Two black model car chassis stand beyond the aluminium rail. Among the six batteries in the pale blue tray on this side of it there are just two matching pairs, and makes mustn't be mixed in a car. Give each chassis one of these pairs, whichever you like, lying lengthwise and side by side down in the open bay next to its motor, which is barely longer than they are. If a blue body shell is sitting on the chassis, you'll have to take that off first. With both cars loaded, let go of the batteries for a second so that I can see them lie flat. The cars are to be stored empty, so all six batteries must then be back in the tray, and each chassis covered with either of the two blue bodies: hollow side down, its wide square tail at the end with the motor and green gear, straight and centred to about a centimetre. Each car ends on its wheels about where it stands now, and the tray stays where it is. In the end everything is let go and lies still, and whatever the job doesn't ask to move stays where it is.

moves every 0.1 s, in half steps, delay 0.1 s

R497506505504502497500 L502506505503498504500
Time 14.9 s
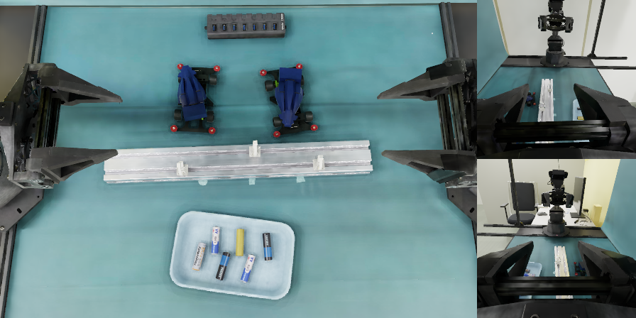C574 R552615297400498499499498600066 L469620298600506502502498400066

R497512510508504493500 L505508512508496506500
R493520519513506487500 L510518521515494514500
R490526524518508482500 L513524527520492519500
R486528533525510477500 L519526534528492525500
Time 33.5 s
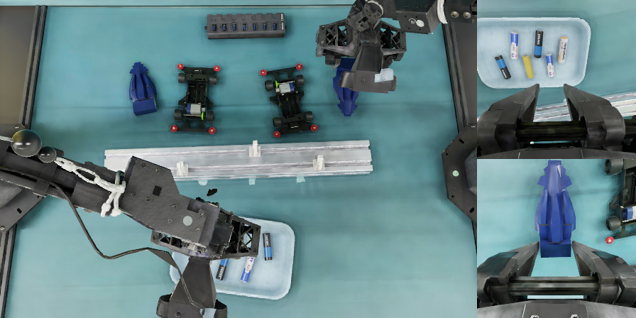C574 R561684352500600501400500507048 L497672266497600501401497513035

R503502504 L514508489
L513496496
L512490495
L509490496
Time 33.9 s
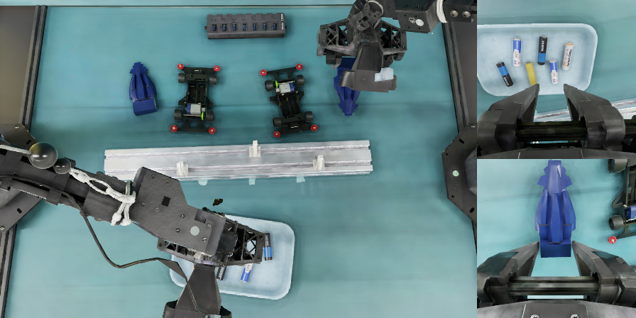C574 R562685353501600501400501507048 L498676264498600501401498513035

L509488496
L509490496
L506490496
L504492497
L501496498
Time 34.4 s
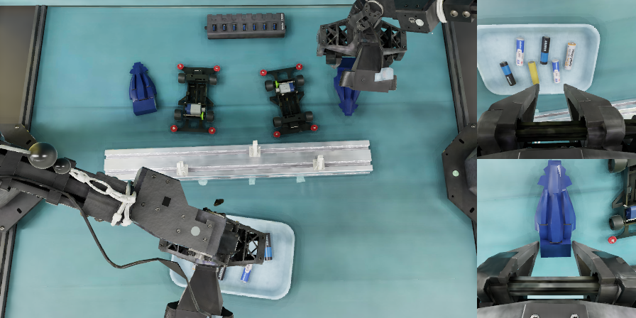C574 R562685353501600501400501507048 L499675264499600501401499513035

L501496498
L501496498
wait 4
L498508504498498499489
L496520509500496500489
L491542513499488502493
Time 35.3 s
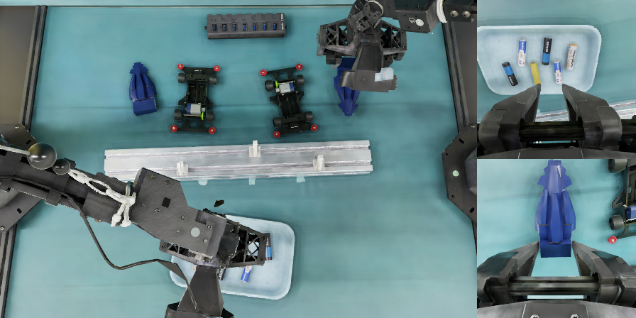C574 R562685353501600501400501507048 L499675264500600500401500513028

L487562518499484502500
L487564518500486504500
L487560518501490507500
L487544516501494507500
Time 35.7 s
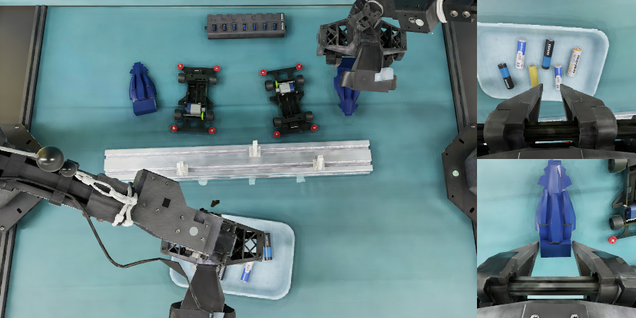C574 R562685353501600500400501507048 L499681264502600500400502507024

L488530514502496505500
L489524512502496505500
L487522512501498507500
L489520512501498507500
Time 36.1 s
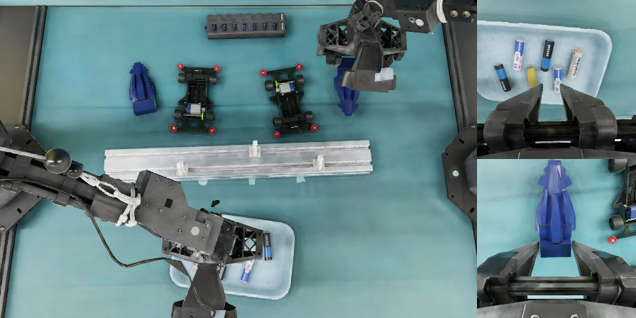C574 R562685353501600500400501507048 L499683264502600499400502506024

L487522512501498507500
L493516510
L495510506
L496506503
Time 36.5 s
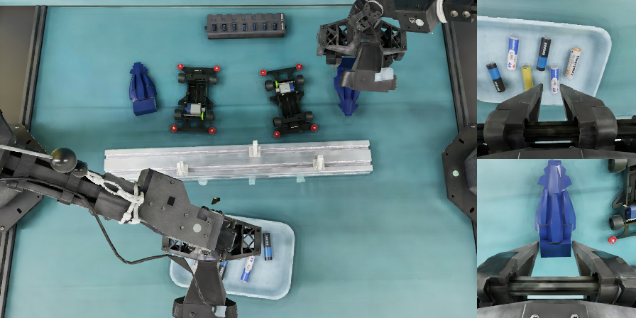C574 R562685353501600500400501507048 L498685266500600500400500505024

hold
hold
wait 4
R501508498 L501508503
R501516498 L498520504
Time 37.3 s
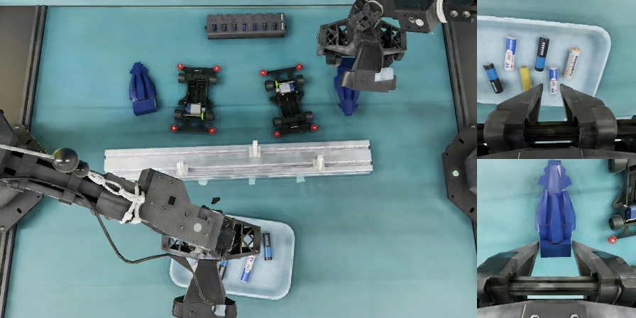C574 R562685353501600501400501507048 L498686266499600500400499505024

R500522500 L497524505
R504528497 L500524504
R507528495 L499522502
R505526494 L500520500
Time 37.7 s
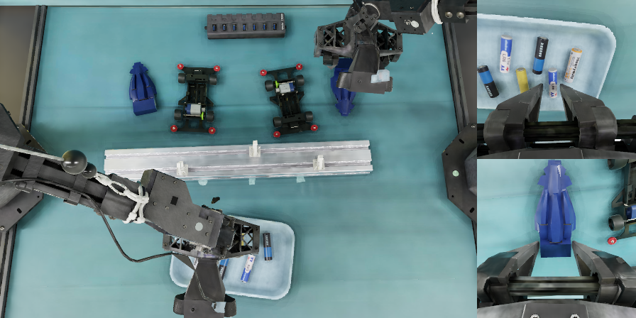C574 R561687353500600501400499507048 L497689267499600500400499505024

R508522493 L500514500
R509516491 L500510500
R509512491 L500506500
R508510493 L498502499
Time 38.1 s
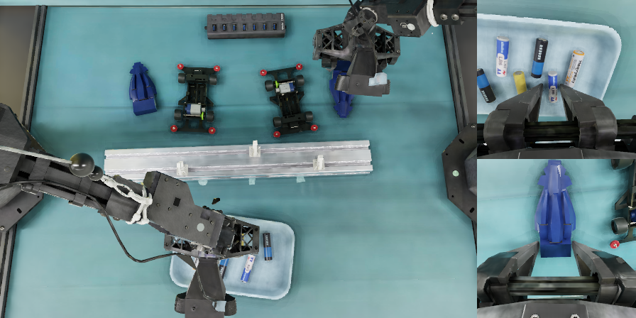C574 R560690353499600502400499507048 L497692267499600500400499505024

R508508493
R508506493
R509508491
R508506493
